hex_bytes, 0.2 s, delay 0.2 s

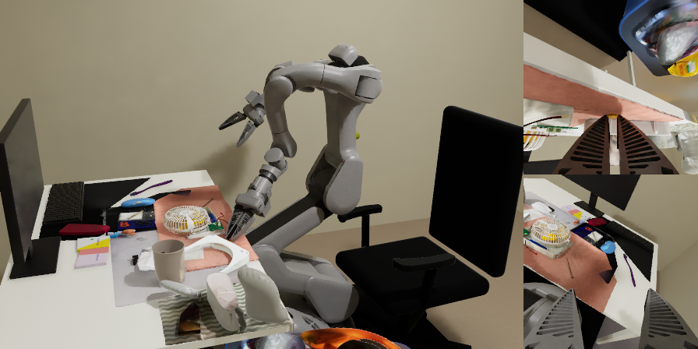R -134 593 2092, -72 63 -28, -60 -36 72, 119. L -103 800 1577, -47 57 -67, 82 0 -57, 13. Camera 820, 0 34 94, 100 0 0

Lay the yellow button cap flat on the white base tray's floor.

8008008008008008000337E28027F08498C46C8E93
